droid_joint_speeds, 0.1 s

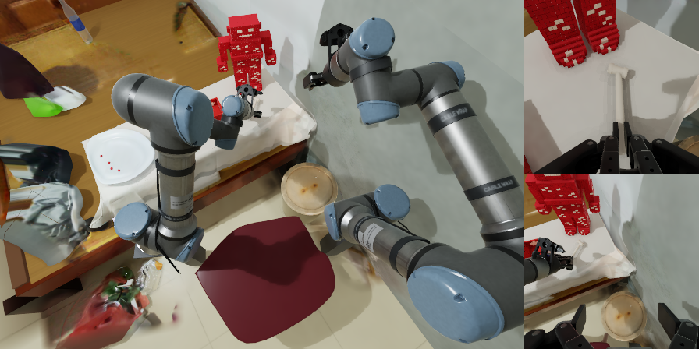R joints 102 -124 117 -111 -93 6, 333 -208 391, 47 4 -88, 9 -100 0, 88. L joints -115 -121 -121 6 92 -5, 527 21 30, 52 -20 -83, -34 -94 1, 10. Camera -237 20 1007, 42 -3 -91, -7 -100 0

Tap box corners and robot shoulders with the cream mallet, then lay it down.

[0.00, 0.00, 0.00, 0.00, 0.00, 0.00, 0.00, 0.01, -0.03, -0.01, 0.03, 0.00, 0.01, 1.00]
